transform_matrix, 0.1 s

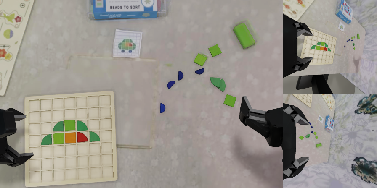R 358 -222 225, 80 14 -58, 17 -99 -1, 107. L 279 292 109, 14 -55 -82, -97 -25 0, 80. Camera 154 34 1085, 22 0 -97, 1 -100 0
right matrix: 0.573 0.168 0.802 0.358 0.090 -0.986 0.142 -0.222 0.815 -0.009 -0.580 0.225; gripper: 0.107
left matrix: 0.204 -0.968 0.144 0.279 -0.794 -0.249 -0.554 0.292 0.572 -0.002 -0.820 0.109; gripper: 0.080

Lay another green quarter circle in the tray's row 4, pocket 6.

done
